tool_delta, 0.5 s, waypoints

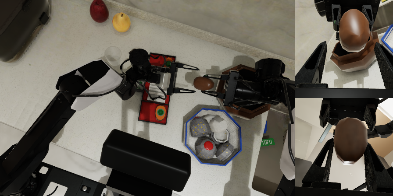R 182 596 216, -97 14 21, -12 49 -86, 40. L 153 618 237, 97 -14 -20, -11 50 -86, 65. Camera 781, 1 96 28, 100 -1 0

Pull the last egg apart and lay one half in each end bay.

R499500501500500499497 L499502510499500500499
